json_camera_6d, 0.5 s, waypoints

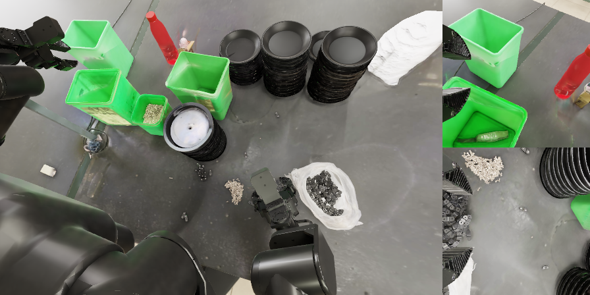R 150 122 711, 4 -23 97, 87 -46 -15, 72. L -504 -302 762, 9 -27 96, 40 89 21, 38. Camera 857, -18 -33 -93
{"right": {"position": [0.150, 0.122, 0.711], "rotation": [-0.482, -0.857, -0.183, 0.875, -0.461, -0.149], "gripper": 0.072}, "left": {"position": [-0.504, -0.302, 0.762], "rotation": [0.913, -0.363, -0.188, 0.399, 0.892, 0.213], "gripper": 0.038}}

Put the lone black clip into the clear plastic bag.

{"right": {"position": [0.122, 0.149, 0.750], "rotation": [-0.760, -0.640, 0.111, 0.646, -0.763, 0.023], "gripper": 0.042}, "left": {"position": [-0.504, -0.302, 0.762], "rotation": [0.913, -0.362, -0.187, 0.398, 0.892, 0.213], "gripper": 0.039}}
